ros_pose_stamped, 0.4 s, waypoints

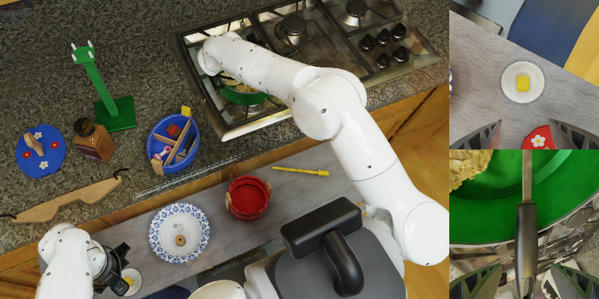R 606 -258 162, 25 -71 -66, 92 -5 40, 39. L 226 399 40, 0 1 -100, -44 90 1, 40. Camera 1 194 977, 42 -20 -89, -43 -90 0
right_pose: {position: {x: 0.6055, y: -0.2578, z: 0.1621}, orientation: {x: 0.710, y: 0.569, z: -0.138, w: 0.391}}
right_gripper: {position: 0.0388}
left_pose: {position: {x: 0.2263, y: 0.3995, z: 0.0398}, orientation: {x: 0.224, y: -0.974, z: -0.004, w: 0.000}}
left_gripper: {position: 0.0399}

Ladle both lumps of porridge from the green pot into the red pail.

right_pose: {position: {x: 0.6154, y: -0.2860, z: 0.1367}, orientation: {x: 0.713, y: 0.567, z: -0.141, w: 0.388}}
left_pose: {position: {x: 0.2263, y: 0.3995, z: 0.0398}, orientation: {x: 0.224, y: -0.975, z: -0.004, w: 0.000}}
left_gripper: {position: 0.0402}
